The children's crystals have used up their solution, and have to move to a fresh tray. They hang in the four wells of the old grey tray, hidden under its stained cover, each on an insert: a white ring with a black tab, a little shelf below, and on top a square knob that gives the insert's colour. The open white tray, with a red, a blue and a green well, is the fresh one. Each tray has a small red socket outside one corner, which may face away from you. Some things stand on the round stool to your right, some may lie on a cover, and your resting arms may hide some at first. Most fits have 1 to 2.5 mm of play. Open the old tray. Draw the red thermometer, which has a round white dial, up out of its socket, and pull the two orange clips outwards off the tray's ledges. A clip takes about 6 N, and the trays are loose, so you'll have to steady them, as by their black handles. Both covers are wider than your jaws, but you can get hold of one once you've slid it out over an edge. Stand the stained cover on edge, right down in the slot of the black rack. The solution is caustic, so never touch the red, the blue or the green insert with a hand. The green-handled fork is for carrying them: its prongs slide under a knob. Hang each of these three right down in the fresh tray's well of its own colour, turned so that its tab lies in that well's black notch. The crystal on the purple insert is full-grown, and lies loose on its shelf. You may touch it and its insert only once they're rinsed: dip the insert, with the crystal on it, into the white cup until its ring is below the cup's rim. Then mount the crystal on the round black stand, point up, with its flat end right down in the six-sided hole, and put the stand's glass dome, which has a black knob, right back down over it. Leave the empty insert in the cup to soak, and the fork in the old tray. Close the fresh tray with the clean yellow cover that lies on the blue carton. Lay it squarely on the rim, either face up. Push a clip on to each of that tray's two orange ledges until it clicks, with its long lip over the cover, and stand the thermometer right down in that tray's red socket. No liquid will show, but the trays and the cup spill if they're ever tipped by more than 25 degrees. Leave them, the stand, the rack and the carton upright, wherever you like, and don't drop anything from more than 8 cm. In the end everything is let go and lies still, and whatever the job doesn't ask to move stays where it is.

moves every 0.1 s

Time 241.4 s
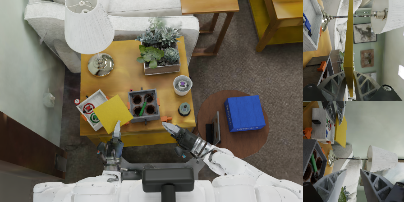C569 R504803338418500558500400500030e605749253 L451817344510493599509401492006e401758255

L476512512497496497495
L476512513496496496495e500501490
L476510513497496497495e501502488
L482508505498497498495
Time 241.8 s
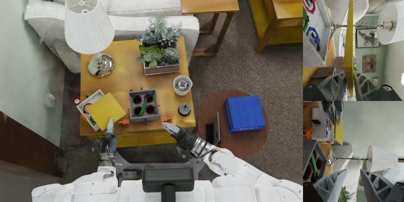C569 R504803338418500558500400500030e605749253 L443821349505496600505400496006e401758253

L488508503498498498495
L489507505498498498495
L488507506e503503490
L490505506499499498495e504504488
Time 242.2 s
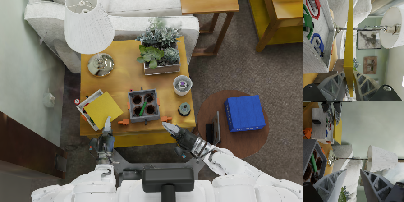C569 R504803338418500558500400500030e605749253 L439823351504498600502400498006e401758251

L489506502499497498495
L492506501
L495505502499499499495
L494503502
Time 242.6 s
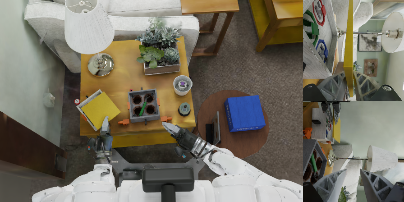C569 R504803338418500558500400500030e605749253 L436825351502499600501400499006e402759249

L494502503499499499495
L493503503e502502492
L495502503e503502491
L496503499
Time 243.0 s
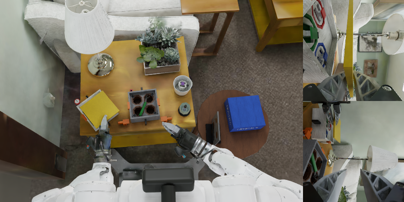C569 R504803338418500558500400500030e605749253 L434825353501499600500400499006e402759248

L499503498
L500503499
L500502499
L499502499
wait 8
L500508500
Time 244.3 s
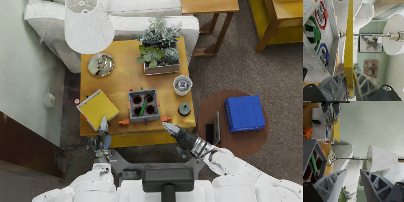C569 R504803338418500558500400500030e605749253 L434826352501500600500400500006e403760248

L500514501
L500510501
L500507502
L500508502
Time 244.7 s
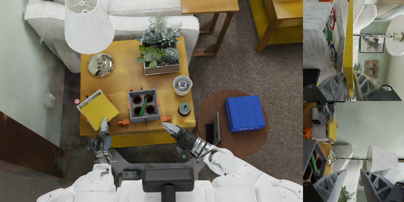C569 R504803338418500558500400500030e605749253 L433831352501500600500400500006e406763248

L501508501
L501505501
L501504501
L501505501
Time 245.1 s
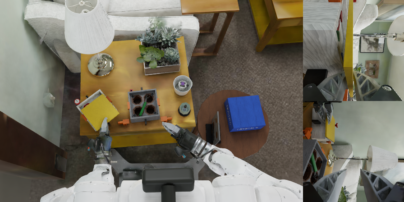C569 R504803338418500558500400500030e605749253 L433834352501500600500400500006e408764249

L501504501
hold
L501498501
L501501501
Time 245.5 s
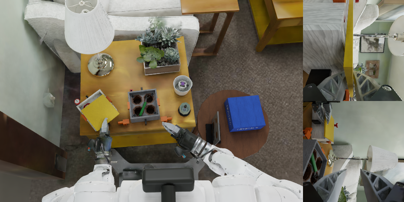C569 R504803338418500558500400500030e605749253 L433835352500500600500400500006e409765249

L501503501
L501502501
L502500501
L502499501
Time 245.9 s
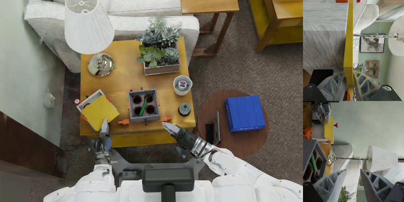C569 R504803338418500558500400500030e605749253 L433836352500500600500400500006e410766249

L502499501
hold
hold
hold
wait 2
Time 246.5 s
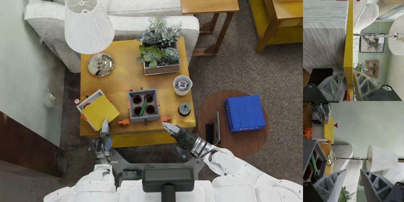C569 R504803338418500558500400500030e605749253 L434836353501500600500400500006e410766249

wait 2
L500500500500500500514
L499500500500500500513
L499500500500500500510
hold
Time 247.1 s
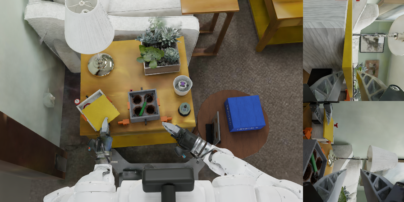C569 R504803338418500558500400500030e605749253 L434835353501499600500400499018e410766249

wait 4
L507501491
L515501482
L517502480496500500500
L514502484493501501500
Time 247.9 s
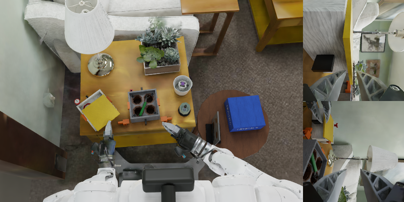C569 R504803338418500558500400500030e605749253 L438835348501502600501400502018e408764247

L507495489488503505500
L505489492483505507500
L504485495483505507500
L505486496484505507500
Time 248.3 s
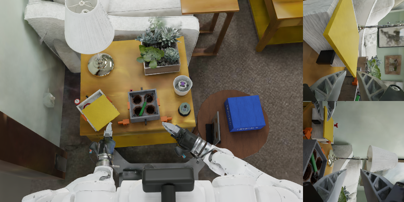C569 R504803338418500558500400500030e605749253 L440833345505526597512404525018e395751247

L505487498484505507519
L504487499485505507519
L503488500485505507524
L502490500484505508515
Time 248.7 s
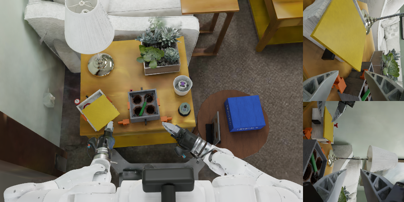C569 R504803338418500558500400500030e605749253 L441831343507547588522413544042e387738252

L502489501485505508507
L503488502486505508500
L503490502485505508500
L503491503485505508500
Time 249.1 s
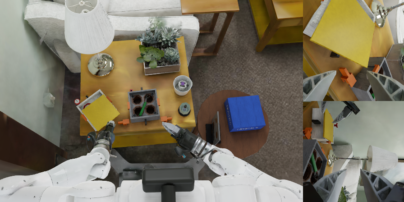C569 R504803338418500558500400500030e605749253 L441829341505570571538433564049e383728256

L502490504486505508500
L502491504486505508500
L502491505486505508500
L503491506487505508500
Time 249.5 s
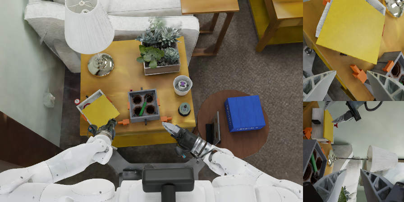C569 R504803338418500558500400500030e605749253 L441828340500585552550455574049e383727261

L503491507487505509500
L502492506487505509500
L503492508488505510500
L501493507487505511500
